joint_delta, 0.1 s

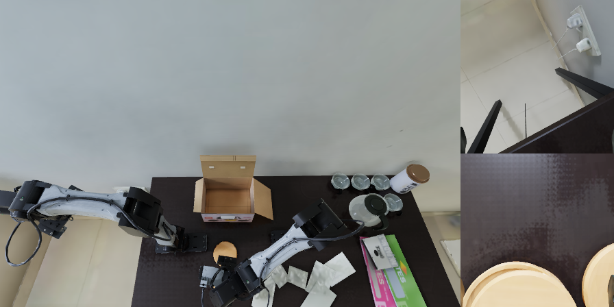R joints 121 92 50 -26 17 35, -133 85 59, 7 46 -89, 99 -13 1, 97. L joints 84 92 99 -84 11 19, 65 543 254, 21 20 -96, 89 -45 10, 98. Camera -162 47 1001, 50 -2 -86, -3 -100 1

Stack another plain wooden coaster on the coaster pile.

R438485565354439562501 L500500500500500500501
